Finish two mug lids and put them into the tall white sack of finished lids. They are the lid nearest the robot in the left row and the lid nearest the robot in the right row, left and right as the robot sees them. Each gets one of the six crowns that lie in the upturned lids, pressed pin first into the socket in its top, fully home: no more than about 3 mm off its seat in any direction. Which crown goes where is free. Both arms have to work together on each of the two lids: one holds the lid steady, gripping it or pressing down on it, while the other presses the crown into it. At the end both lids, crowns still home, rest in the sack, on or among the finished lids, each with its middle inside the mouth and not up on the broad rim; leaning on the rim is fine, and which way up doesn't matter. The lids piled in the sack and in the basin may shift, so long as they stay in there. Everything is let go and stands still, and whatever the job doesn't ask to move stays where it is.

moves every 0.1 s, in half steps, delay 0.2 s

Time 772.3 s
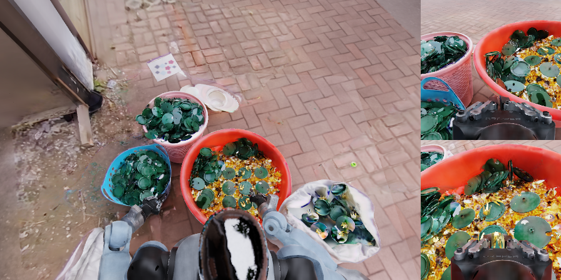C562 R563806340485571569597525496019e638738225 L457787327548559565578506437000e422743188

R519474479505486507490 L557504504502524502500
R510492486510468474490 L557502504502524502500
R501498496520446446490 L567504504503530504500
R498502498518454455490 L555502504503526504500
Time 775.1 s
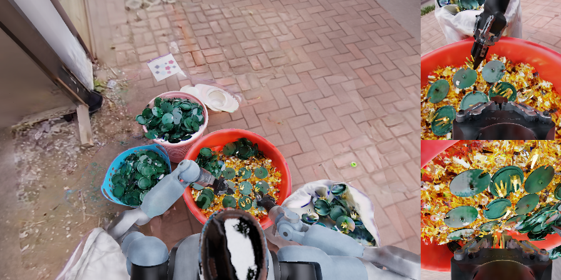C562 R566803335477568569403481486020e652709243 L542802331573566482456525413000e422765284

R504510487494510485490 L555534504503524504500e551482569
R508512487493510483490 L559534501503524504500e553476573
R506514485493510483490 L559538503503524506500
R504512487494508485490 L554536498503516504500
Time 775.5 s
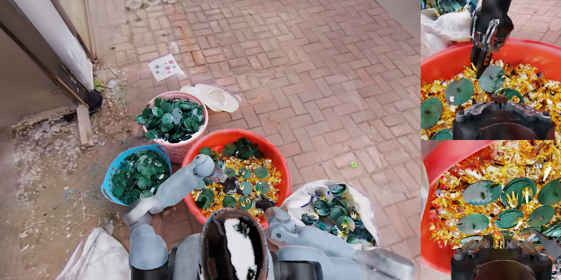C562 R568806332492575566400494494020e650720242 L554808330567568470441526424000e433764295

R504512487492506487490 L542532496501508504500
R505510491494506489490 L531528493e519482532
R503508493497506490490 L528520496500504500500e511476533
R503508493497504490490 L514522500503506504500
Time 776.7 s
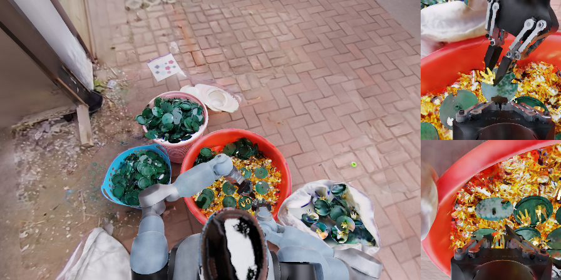C562 R571811327516579559401515506020e639742243 L569819328562570464432525431000e446758308

R504504497 L506504497e499492508
L502502498e497492507
R504500499 L496502503
L496502503
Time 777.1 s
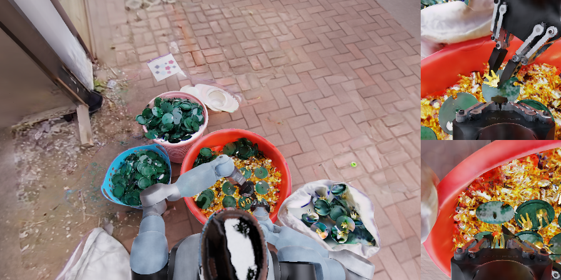C562 R571812327519580557402518507020e637746242 L570819327562570464432525431000e447757309

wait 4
R502502500502498500490 L504506497
R504504499504498499490 L507512495
R501508496504498499490 L509514491500502498500
R499508496504498499490 L508512489
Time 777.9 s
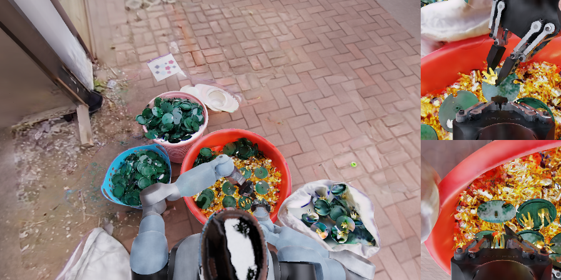C562 R572812327519579559402519507020e637745241 L570820328562570465433525430000e447757309

R501508494504498501490e501496478 L505512493
R501506496506498501490e500496474 L505512493
R505506495506498499490 L505512493e501494506
R504506497 L505508495e499492508
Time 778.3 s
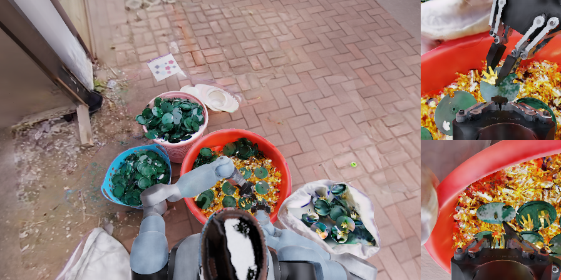C562 R572813326518576562402518507020e638744239 L571823327562569464432525431000e447758309

R501506496 L500508498
Re497504492 L498508498
Re497504492 L498508498
L498508498
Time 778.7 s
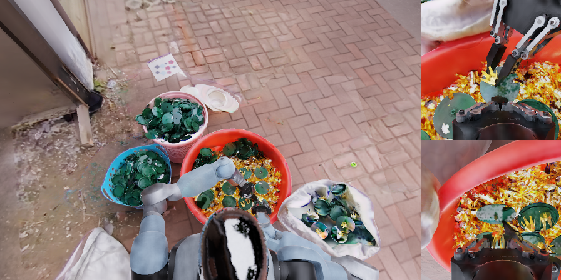C562 R572813326518575563402519506020e638744237 L572823326563569464432526431000e447757309

L498506498
L498506498
L498506498
L498506498
L498506498
L498506498
L498506498
L498506498
L498506498
R501500496 L498506498
R503502492496500499490 L498506498
R503504493 L498506498
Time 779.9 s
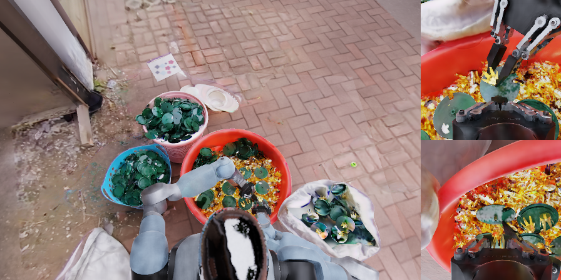C562 R572813326518575563402519506020e637744236 L572823326563569464432526431000e447757309

R502502500e492508487 L498506498
R500506500e491510481 L498506498
R501510496 L498506498
R504510497 L498506498e495490509
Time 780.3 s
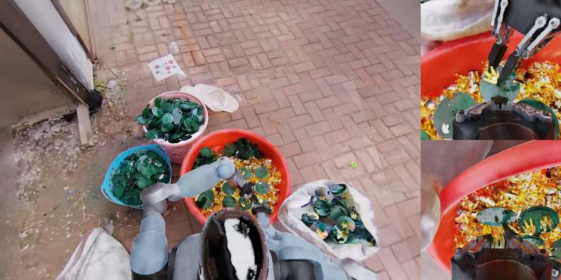C562 R572814325518576562402519506020e637744235 L572823326563569464432526431000e447757310

R504508497 L498506498e496488511
R504508497 L496508501
R503508495e494506485 L496506501
R503510495e491508481 L496506501
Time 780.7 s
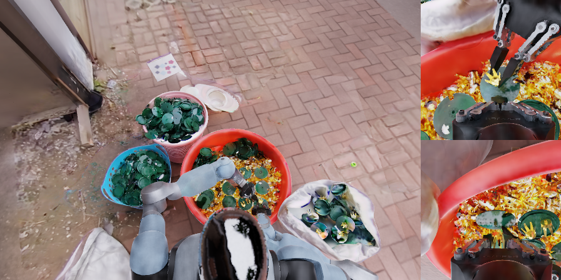C562 R573816325519576562402519506020e636745233 L572823326563569464432526431000e447756311

R501512496 L496506501
R501512496 L496506501
R501512496 L496506501
R501510496 L496506501
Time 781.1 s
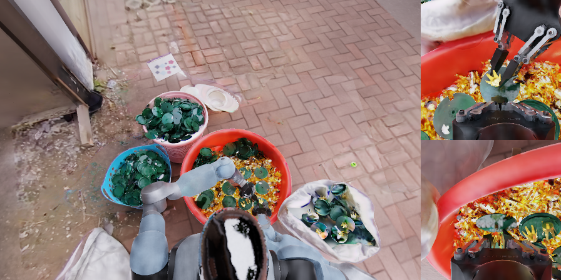C562 R573818324519576562402519506020e635745231 L572823326563569464432526431000e447756311

R501510496 L496506501
R501510496e492506485 L496506501e496488511
R501512496e491508483 L496506501e494486511
R501510496 L496506501
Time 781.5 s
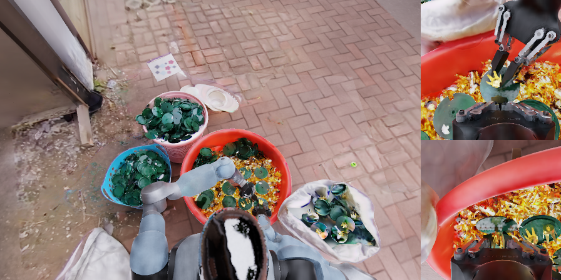C562 R574819324519576563402519506020e635746230 L572823326563569464432526431000e447755311

R500504498 L496506501
L496506501
L496506501
L496506501
L496506501
L496506501
L496506501
L496506501
L496506501
L496506501
L496506501
L496506501
L491494505
R500500498 L483482509
R498494500 L474464516
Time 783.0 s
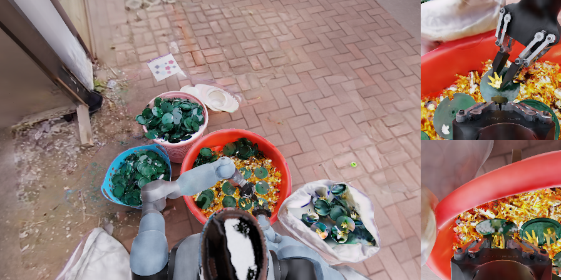C562 R574820324519576562402519506020e634746228 L572823326563569464432526431000e446754312

R496488503 L479450519
R496488503e492508489 L488462516
R498474510e490508489 L488462514
R496462511 L480454515
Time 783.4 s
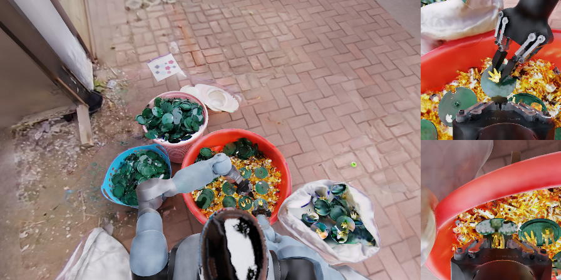C562 R573819324519577561402519505020e634747228 L566818330562570464432525431000e442751313

R494454515 L481454521
R492454517 L488464514
R496468513 L497478505
R499482510 L503486504
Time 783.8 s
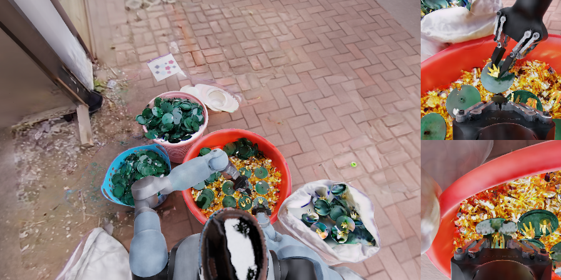C562 R572814324519577561402520505020e632748228 L562812332562570464432525431000e439749314

R503492506 L504490499
R503492506 L504490499
R501492506 L504490499
R503492506 L504490501
R503492504 L502492502
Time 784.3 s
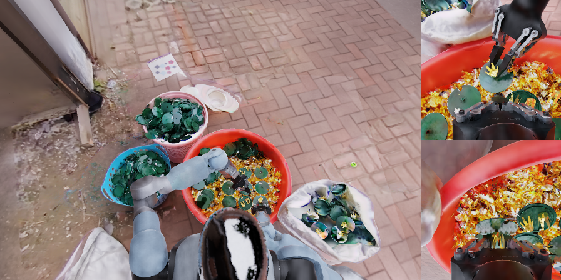C562 R572812325518577561402519505020e632749228 L562811332562570464432525431000e438748314

R500496502 L502496502
hold
hold
hold
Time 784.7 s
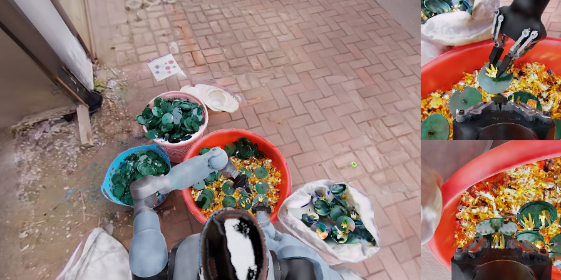C562 R572811326519576562402519506020e633748229 L562810332562569464432525431000e436748314

R503488518501498504490 L481500497498492500500
R505478536499494510490 L463500493496486503500
R514462555502490512490 L443502484495480505500
R515456562502488512490 L440498479497478505500
R517458558502488512490e549432545 L442500478497480505500
R526456551501486510490e560398540 L446508478495480505500
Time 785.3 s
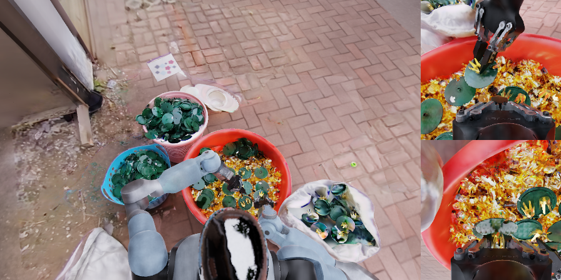C562 R572807333509578562401511500020e638741232 L553810332565570470441522423000e428748310

R540452549503484508490 L440518479495478505500
R542448548503482510490 L434524477495478505500e440510436
R530472528501490504490 L463512483496488503500e470510458
R541474514502490500490 L476520485496490503500
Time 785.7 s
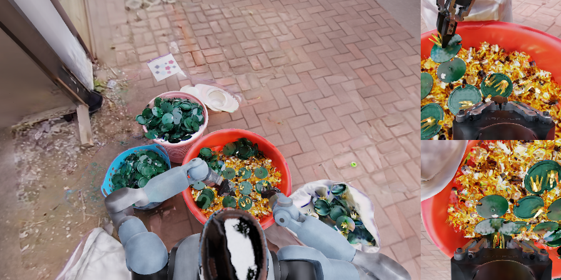C562 R576797343494578563401501488020e649720239 L540813329566572479453517413000e414748300

R545466505503482504490 L468536491498486502500
R567456512506478499490 L454550487497484505500
R543480502502486498490 L472530488496492503500
R549488491499490496490 L485518492498496502500
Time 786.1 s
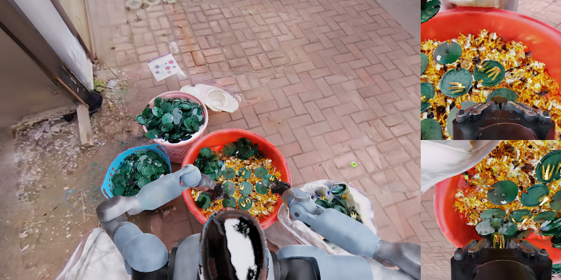C562 R584789347483575564403498477020e653688245 L533818327566573484462515409000e408749292

R553474488502484502490 L485518496498494500500
R576464493506484497490 L481526493498494502500
R552482494504492497490 L487516494
R546486485504494499490 L495506495
